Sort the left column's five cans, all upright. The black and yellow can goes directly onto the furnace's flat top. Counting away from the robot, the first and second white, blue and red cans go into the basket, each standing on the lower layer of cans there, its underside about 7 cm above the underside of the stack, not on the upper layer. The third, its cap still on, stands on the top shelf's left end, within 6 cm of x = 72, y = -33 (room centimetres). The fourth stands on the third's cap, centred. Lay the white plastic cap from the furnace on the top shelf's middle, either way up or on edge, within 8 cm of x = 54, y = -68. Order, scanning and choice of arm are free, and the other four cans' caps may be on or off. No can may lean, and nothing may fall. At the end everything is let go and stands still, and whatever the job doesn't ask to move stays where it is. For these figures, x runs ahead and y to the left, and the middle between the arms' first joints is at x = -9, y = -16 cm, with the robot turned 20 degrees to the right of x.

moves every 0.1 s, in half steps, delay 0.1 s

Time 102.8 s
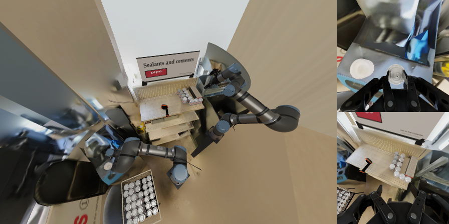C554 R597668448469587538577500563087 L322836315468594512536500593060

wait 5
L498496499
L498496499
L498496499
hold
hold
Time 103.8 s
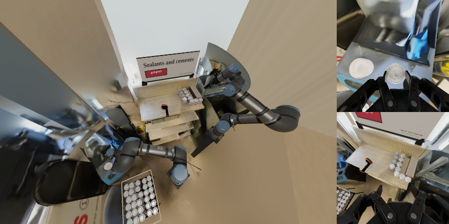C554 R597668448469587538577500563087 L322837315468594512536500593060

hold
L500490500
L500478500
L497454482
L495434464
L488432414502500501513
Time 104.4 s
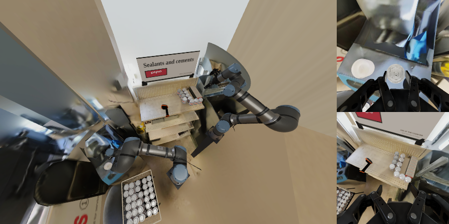C554 R597668448469587538577500563087 L322833315468594512536500593060

L481436370503500503513
L477460336503500503525
L473482316501500504525
L476522332501500504520
L478556354501500504515
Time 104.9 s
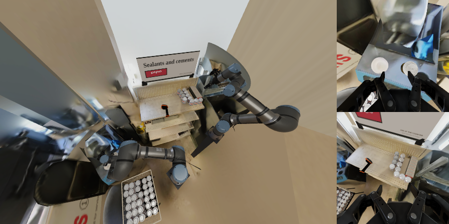C554 R597668448469587538577500563087 L318826293466593513536500593080

L484578394501500502507
L491592430
L495580458
L499566477
L501546489
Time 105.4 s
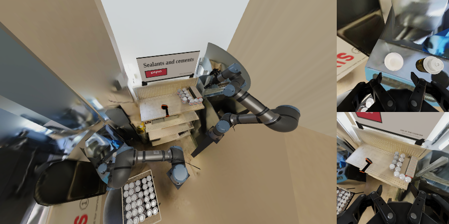C554 R597668448469587538577500563087 L316836280466593513536500593088

L501530496
L501518498
L502512499
L502508499
L502506499
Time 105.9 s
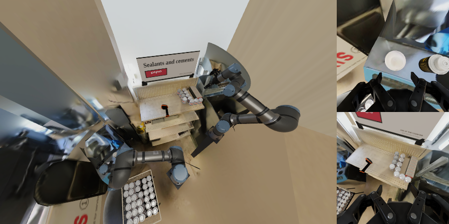C554 R597668448469587538577500563087 L316839280466593513536500593088

L502506499
hold
hold
hold
hold
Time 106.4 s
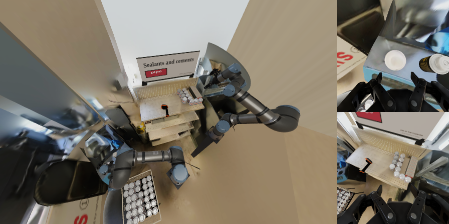C554 R597668448469587538577500563087 L317840279466593513536500593088

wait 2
L498510501
L498524501
L496552501
L496578501
L491586505
L485584507
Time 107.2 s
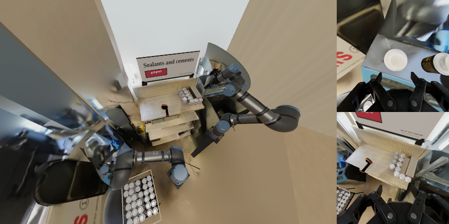C554 R597668448469587538577500563087 L316847279466593513536500593088

L474564512
L464546517
L456528522
L451516523
L455508522
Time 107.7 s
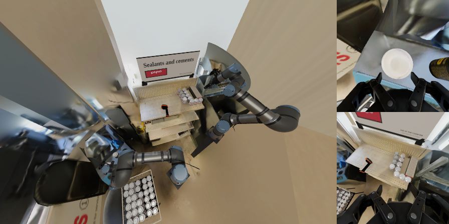C554 R597668448469587538577500563087 L311854281465593514536500593088

L458504519
L471504515
L482502510
L492502507500500500478
L495500506500500500478
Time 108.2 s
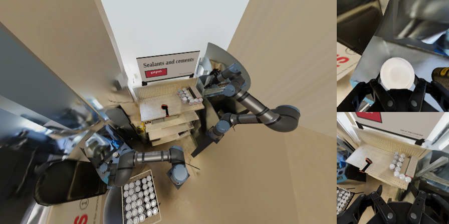C554 R597668448469587538577500563087 L306855283465593514536500593088

L499500504500500500478
hold
L501500504500500500482
L501500502500500500482
L501500502500500500482
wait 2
L502486499
L501474498500502500490
L502434501500506500490
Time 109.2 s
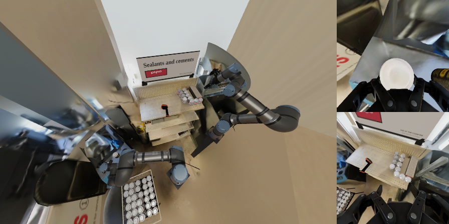C554 R597668448469587538577500563087 L306855284466593514536500593084

L503396503500510500490
L514350517500514500490
L526318530500518500490
L547300550500522500490
L563294570500524500490
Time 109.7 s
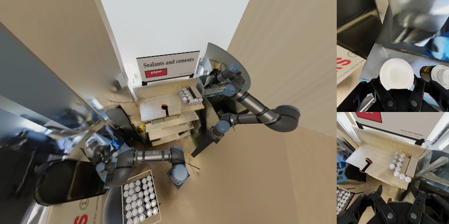C554 R597668448469587538577500563087 L308836286467593516542500591084

L584302591501526502490
L600312607501526502490
L613328622501526502490
L623340634500526500490
L632356644500526500490
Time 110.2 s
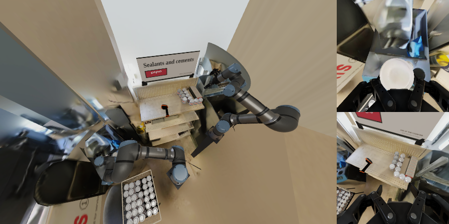C554 R597668448469587538577500563087 L322808302469593520554500584084

L640368649500526500490
L644380655500524500490
L647386658500524500490
L647390660500522500490
L649392659500522500490
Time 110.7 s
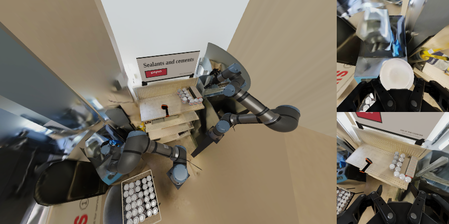C554 R597668448469587538577500563087 L343789325472593524564500576084

L649394659500522500490
L650396661500522500490
L650398661500522500490
L652400662501524502490
L652404662501524502490
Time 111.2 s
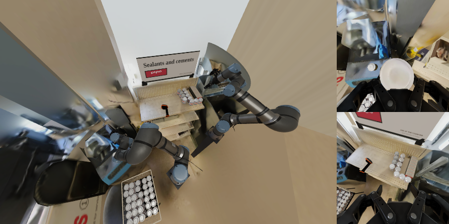C554 R597668448469587538577500563087 L365774350475593527573500568084

L653406664501524502490
L655410664500524500490
L655414666500524500490
L656418668500524500490
L658422667500524500490
